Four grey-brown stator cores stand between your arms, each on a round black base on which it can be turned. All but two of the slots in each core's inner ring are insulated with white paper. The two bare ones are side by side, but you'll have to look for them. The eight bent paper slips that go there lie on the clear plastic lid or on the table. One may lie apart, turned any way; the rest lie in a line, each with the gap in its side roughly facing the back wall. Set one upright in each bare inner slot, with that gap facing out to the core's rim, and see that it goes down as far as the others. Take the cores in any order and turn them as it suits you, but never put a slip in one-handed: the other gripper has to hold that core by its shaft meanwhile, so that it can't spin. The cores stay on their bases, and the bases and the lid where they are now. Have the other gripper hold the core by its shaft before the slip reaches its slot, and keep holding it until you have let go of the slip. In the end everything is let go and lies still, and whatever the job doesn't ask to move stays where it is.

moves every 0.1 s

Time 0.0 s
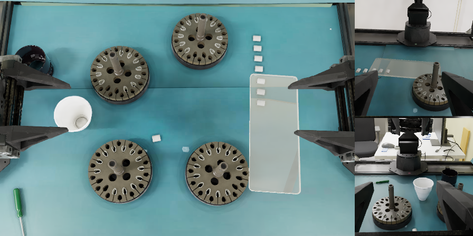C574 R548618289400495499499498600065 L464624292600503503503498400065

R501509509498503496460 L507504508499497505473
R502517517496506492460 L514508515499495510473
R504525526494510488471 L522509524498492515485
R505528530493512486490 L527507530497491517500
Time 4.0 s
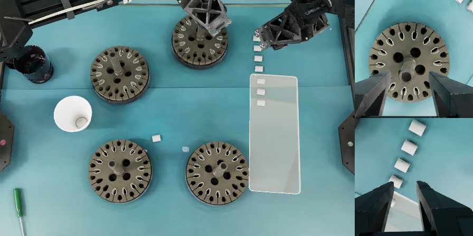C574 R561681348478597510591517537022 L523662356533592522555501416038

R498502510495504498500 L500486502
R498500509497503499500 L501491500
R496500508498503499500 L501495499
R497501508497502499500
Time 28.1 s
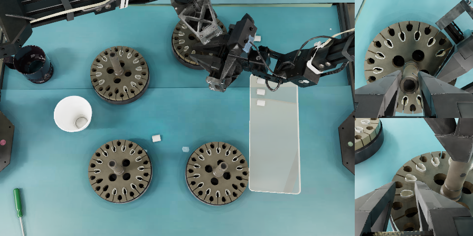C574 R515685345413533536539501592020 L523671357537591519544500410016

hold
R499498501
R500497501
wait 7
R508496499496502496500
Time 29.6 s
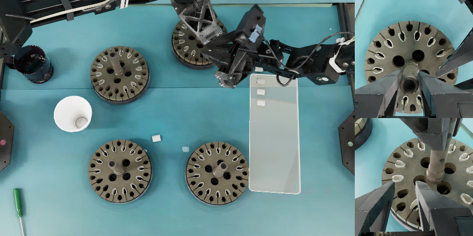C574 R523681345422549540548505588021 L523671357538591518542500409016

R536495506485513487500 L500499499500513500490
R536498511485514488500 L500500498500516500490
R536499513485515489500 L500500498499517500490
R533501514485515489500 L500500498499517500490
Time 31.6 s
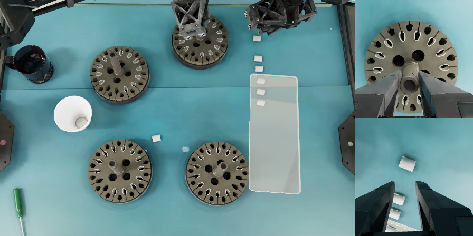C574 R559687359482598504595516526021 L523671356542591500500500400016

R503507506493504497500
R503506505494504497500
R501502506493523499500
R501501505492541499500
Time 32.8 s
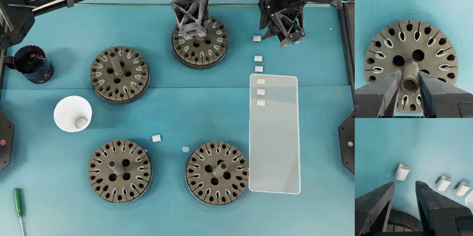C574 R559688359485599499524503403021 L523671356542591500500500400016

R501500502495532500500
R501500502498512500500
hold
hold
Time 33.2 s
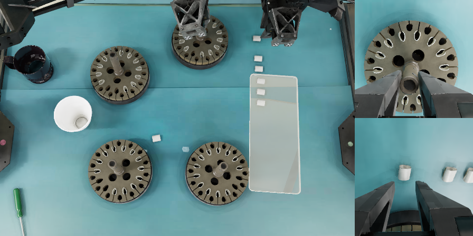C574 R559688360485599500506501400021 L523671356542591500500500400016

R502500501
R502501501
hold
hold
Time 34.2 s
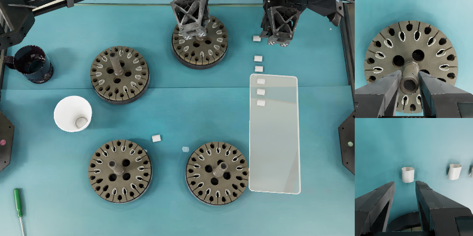C574 R559690361485599501492500400021 L523671356542591500500500400016

R498514497500504499500
R500515495
R501511493
R500510493
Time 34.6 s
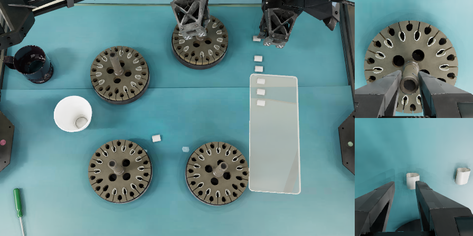C574 R559693362485599502489500401021 L523671356542591500500500400016

R501511493
R501513492
R501512492
R501509492
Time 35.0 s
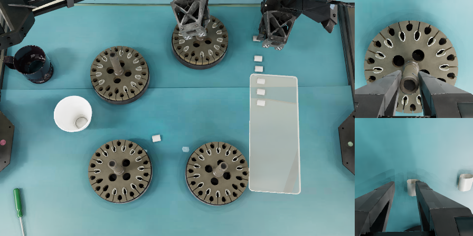C574 R559695362485599502488500401021 L523671356542591500500500400016

R500506492
R500505492
R500505492
R500505492
R501505492
R501505492499498499480
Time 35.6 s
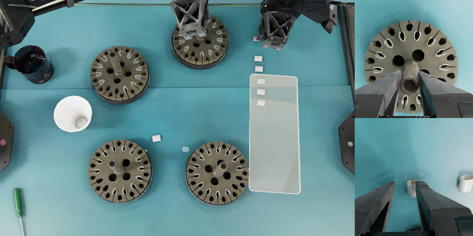C574 R559696362485599502489500401015 L523671356542591500500500400016

R500504493499498499480
R500503496500499499491
R502504497
R502504496
R502504496
R502504496
R502504497
R501503496
R501503497
R501504496
R501503496
R502504495
R502504496
R501504496
R502504496
R502504496
R502504496499499499521
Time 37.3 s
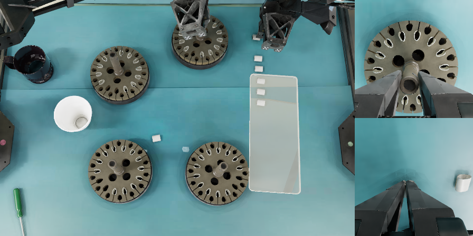C574 R558696361485599502489501401003 L523671356542591500500500400016

R501504496499499499521
R501504496499499499516
R502504495
R502504495
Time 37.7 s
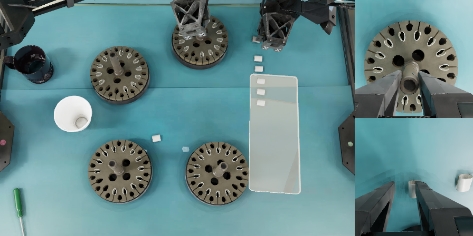C574 R558696362485599503489501401020 L523671356542591500500500400016

R502504495
R502504495
R502498495
R502492495
R501482496
R500473498
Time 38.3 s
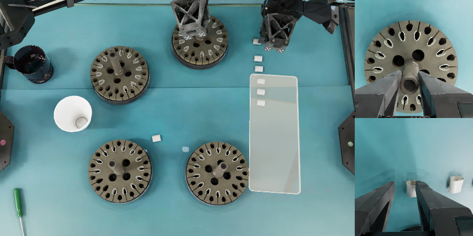C574 R560694359487599499491498400021 L523671356542591500500500400016

R498476502
R496483504502500502500
R495488505503501502500
R495489506503501502500
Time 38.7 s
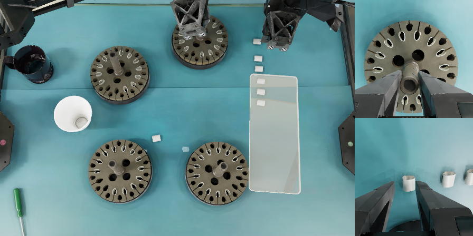C574 R560691359488599499490497400021 L523671356542591500500500400016

R494489506503500503500
R495490506503500502500
R495492505
R497494504
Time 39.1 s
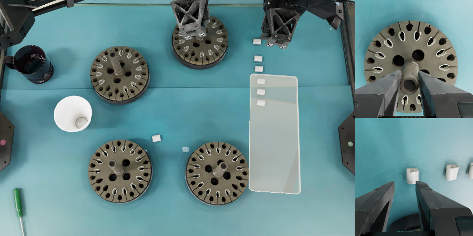C574 R559689360486599501490499400021 L523671356542591500500500400016

R498497501
hold
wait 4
R498504495
R497508490500499501500
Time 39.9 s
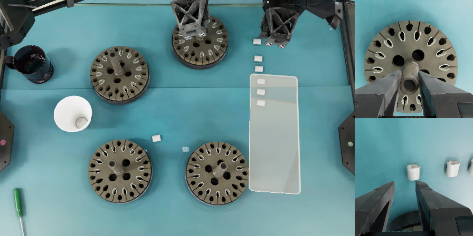C574 R558689360486599502490500400021 L523671356542591500500500400016

R498508491
R502512492
R504514495
R504516495
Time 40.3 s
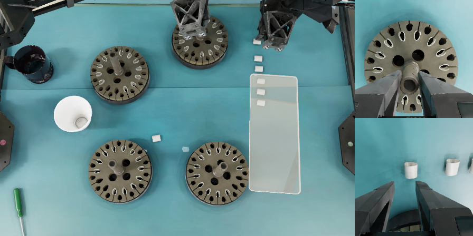C574 R557690359484599504491502400021 L523671356542591500500500400016

R505515494497500498500
R505515493497500498500
R505516493497499498500
R505518493497499498500
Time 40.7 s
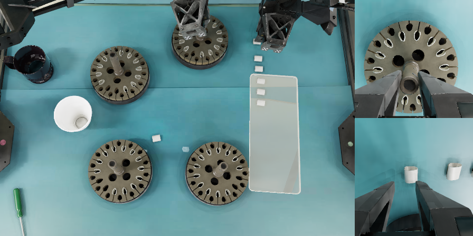C574 R557693359484599503490502400021 L523671356542591500500500400016

R506518493497499498500
R506516494498500498500
R506512493497500498500
R506511493497500498500
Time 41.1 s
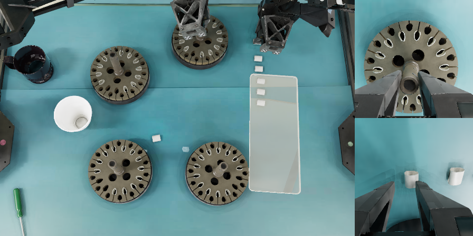C574 R557694359484599503491502400021 L523671356542591500500500400016

R506510493497500498500
R506509494497500498500
R506510494497499498500
R505507495
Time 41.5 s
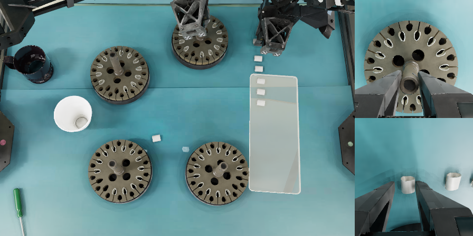C574 R557696358485599502491500400021 L523671356542591500500500400016

R504504497
R502502498
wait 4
R500501500
R500502500
R500502500
R500502500
R501502500
hold
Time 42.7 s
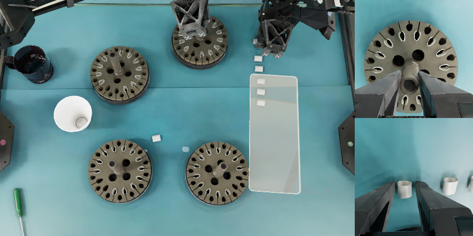C574 R558697357485599501492499400021 L523671356542591500500500400016

R501502500
hold
R501502500
hold
R502499500
R503496500
R503496500
R503497500
R503498501
R502500501
R502501502
R502502501
R503502500
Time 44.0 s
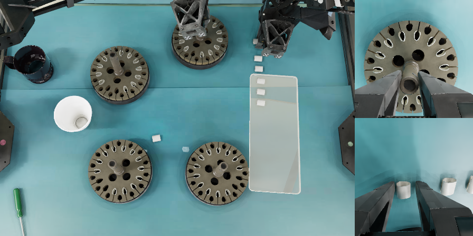C574 R558697357485599500492499400021 L523671356542591500500500400016

R502502501
R502502501
R502502501
R503502501501501499479
R503502501500501499479
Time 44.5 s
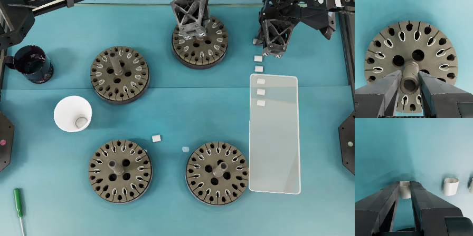C574 R558697358485599501492500400009 L523671356542591500500500400016

R502502500500501499491
R502502499500500499494
R503502499499500499494
R502502499500500499494
R502502499
R502502499
R502501499
R502501499
R502501499
R501502500
R501502500
R502502499
R502502498
R502502499
R502502499
R502501500
R501492500
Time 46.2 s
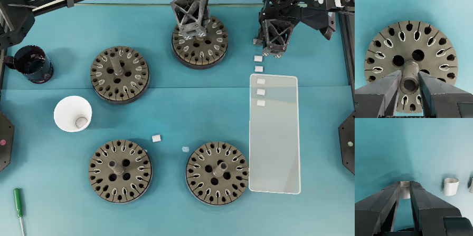C574 R558697358485599501492500400008 L523671356542591500500500400016

R502484499
R501472500
R498459502
R496467505505479502493
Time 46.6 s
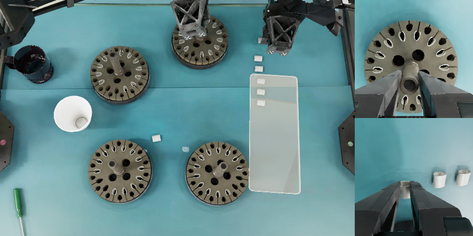C574 R560691356488599499496498400008 L523671356542591500500500400016

R495478506509458503493
R495487507510447502493
R496488507511445502493
R495489508511444503493
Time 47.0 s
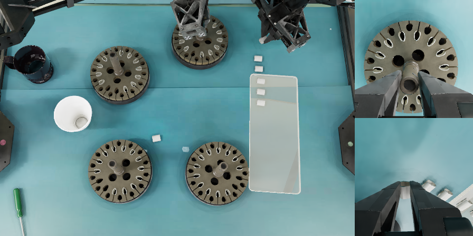C574 R560689355487599498560506420008 L523671356542591500500500400016

R495490508511445503493
R496490508511445502493
R496490509511445502493
R496490509511445502493
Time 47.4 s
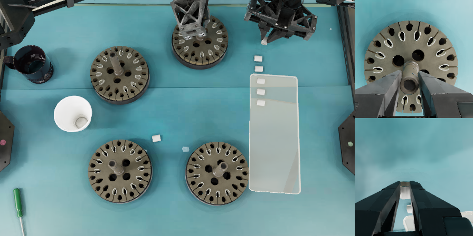C574 R560689355487599498598512482008 L523671356542591500500500400016

R496490508511445502493
R494487508515463505493
R492483508518481508493
R490481504520489510493
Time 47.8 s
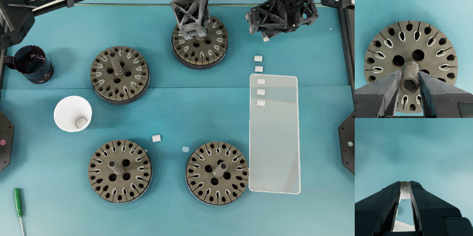C574 R559687357482598507595516526008 L523671356542591500500500400016

R488481500521490510493
R485483496520489510493
R483483495520488510493
R481485494520487510493
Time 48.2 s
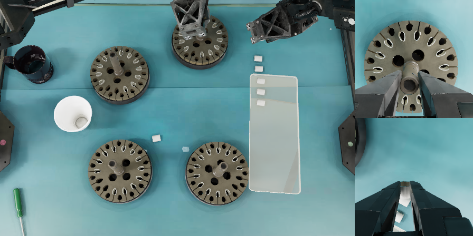C574 R556683355470592525589517542008 L523671356542591500500500400016

R480486493520486511493
R478487491519485511493
R477487491518486511493
R474487489517486511493
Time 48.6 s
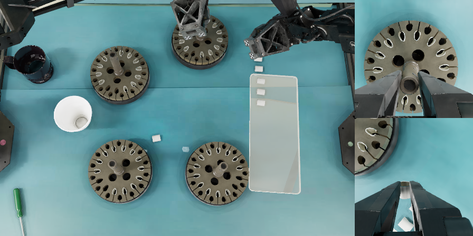C574 R549682352456582537578515560008 L523671356542591500500500400016

R472488489517485512493
R470489488517485512493
R469490488516484512493
R467493488515484512494
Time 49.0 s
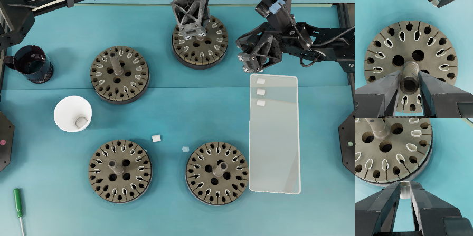C574 R540679349440568542565511575008 L523671356542591500500500400016

R466496487515484512493
R464497488515485513493
R463497490515485514493
R465497494513487515493
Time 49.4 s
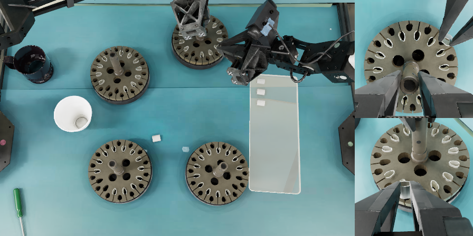C574 R529680345424551540549505587008 L523671356542591500500500400016

R467496497511489514493
R471493499510492513493
R474491501507494510493
R477492502505496508493
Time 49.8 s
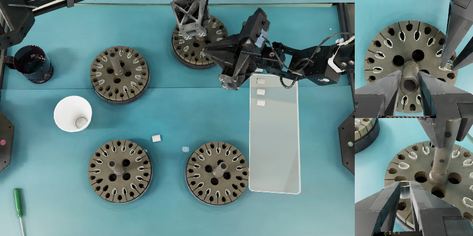C574 R521681344416540536540502591008 L523671356542591500500500400016

R479492504504497507493
R481492503503498506493
R484491502503498505493
R488493501503499504493
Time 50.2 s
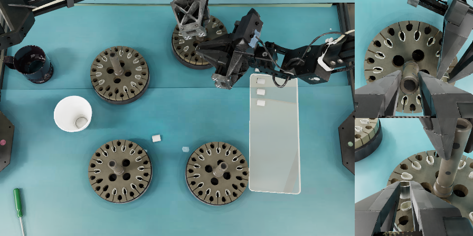C574 R518682345414536536539501592008 L523671356542591500500500400016

R490495501502499504493
R492498501502499503493
R493497502502499503493
R493494502502500503493
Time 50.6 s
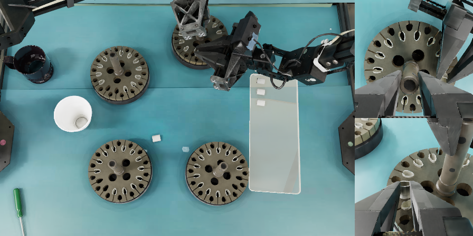C574 R517684345414536535538501592008 L523671356542591500500500400016

R494492502501500503493
R494492501501500503493
R494491501501500503493
R494492501501500503493
R495492501501500503493
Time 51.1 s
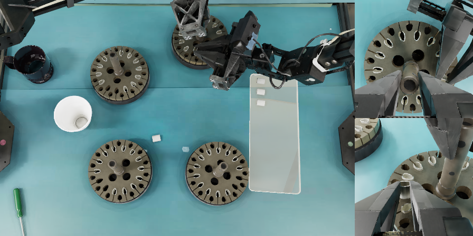C574 R516683345413535536538501592008 L523671356542591500500500400016

R496494500
R498496501
R498497500
R499498500
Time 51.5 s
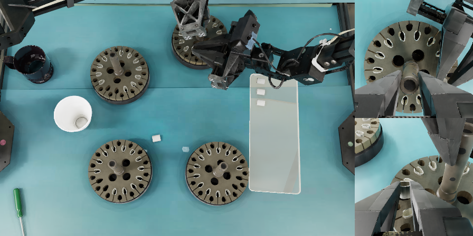C574 R515682346413533536538501592008 L523671356542591500500500400016

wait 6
R499502500
R499504499
R499506499
R500507498
R501507500
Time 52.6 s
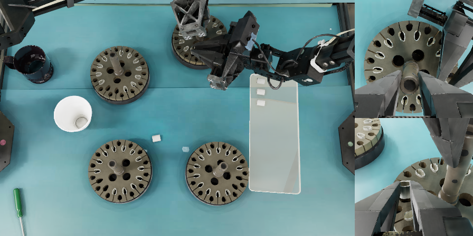C574 R515682345412532536538501592008 L523671356542591500500500400016

R501507500
R501506500
R501505500
R500505500
R501505500
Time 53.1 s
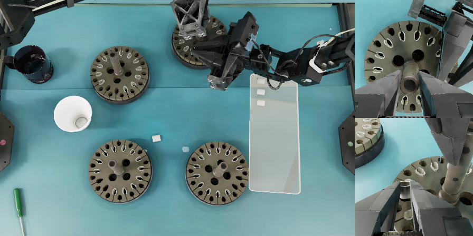C574 R515683345412532536538501592008 L523671356542591500500500400016

R501503500
R501503499
R501502500
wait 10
R500501500
R500503500
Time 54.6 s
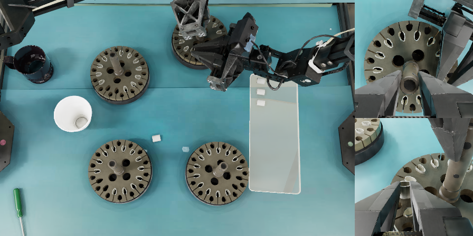C574 R515684345413533536538501592008 L523671356542591500500500400016

R501503500
hold
hold
R500502500
hold
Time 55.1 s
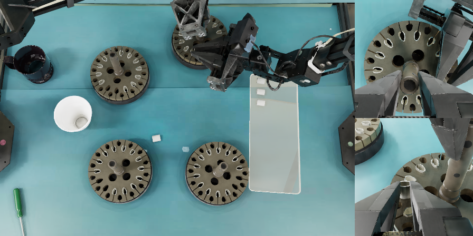C574 R515684345413533536538501592008 L523671356542591500500500400016

R500502500
R500502500
R499502501
R499502501
R500503500
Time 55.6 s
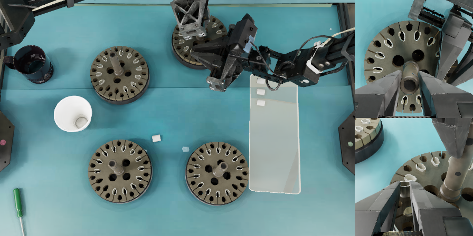C574 R515685345413533536538501592008 L523671356542591500500500400016

hold
R500500500
R500501500
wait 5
R500499500500500500514
